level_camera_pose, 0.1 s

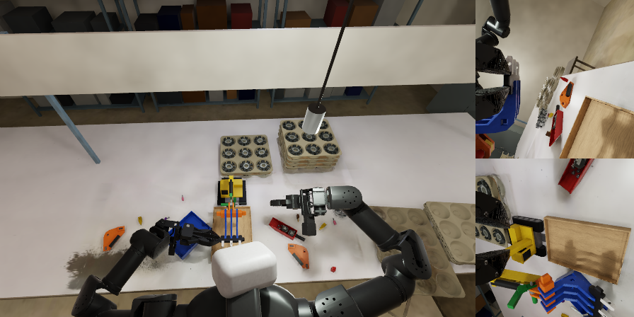R 168 940 517, -51 78 37, -86 -46 -23, 30. L -93 1037 389, 97 24 -8, -2 39 92, 16. Camera 1258, 0 77 64, 100 0 0
R542735379449578537414454477030 L477759347597524492498539592016

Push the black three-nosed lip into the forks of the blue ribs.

R542735379449578537414454477031 L477760348597524492498539592000
